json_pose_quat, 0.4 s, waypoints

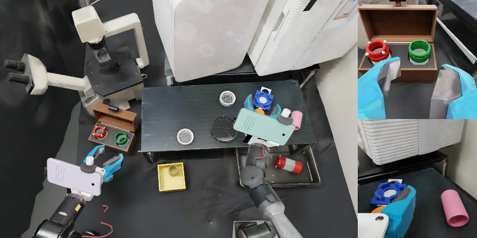R 406 -344 199, 88 -41 -25, -42 -91 0, 81. L 287 188 113, 81 -30 -50, -35 -94 1, 51. Camera 57 -44 910, 40 -2 -92, -5 -100 0
{"right": {"position": [0.406, -0.344, 0.199], "rotation": [0.131, 0.772, -0.171, 0.598], "gripper": 0.081}, "left": {"position": [0.287, 0.188, 0.113], "rotation": [0.090, 0.854, -0.151, 0.491], "gripper": 0.051}}

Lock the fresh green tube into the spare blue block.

{"right": {"position": [0.416, -0.350, 0.175], "rotation": [0.133, 0.773, -0.172, 0.596], "gripper": 0.082}, "left": {"gripper": 0.052}}
